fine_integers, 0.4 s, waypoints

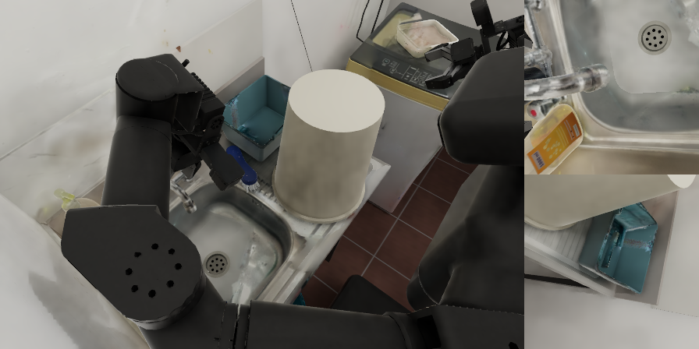R 261 -431 421, 75 32 -58, 40 -92 2, 107. L 523 193 396, 25 28 -93, 8 95 31, 57. Camera 142 368 933, 37 -45 -81, -78 -63 -1
26086,-43065,42114,-25880,-5488,-13476,10660,52318,19276,39569,1689,28618,4339,5678

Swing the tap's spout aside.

26086,-43065,42114,-25880,-5487,-13476,10660,53008,17288,37432,551,27892,3450,3257
